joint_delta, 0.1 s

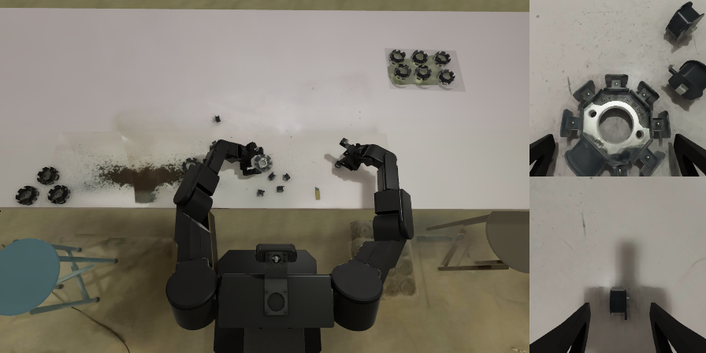R joints -44 37 27 -50 -41 63 56, 536 -325 79, 27 42 -87, 83 -55 -1, 49. L joints 55 -12 -52 34 11 -68 -9, 539 51 22, 3 -67 -74, -100 -5 0, 98. Camera 56 29 1194, 33 0 -94, 0 -100 1

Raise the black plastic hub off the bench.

R500500500500500500500501 L507506480493507503507502
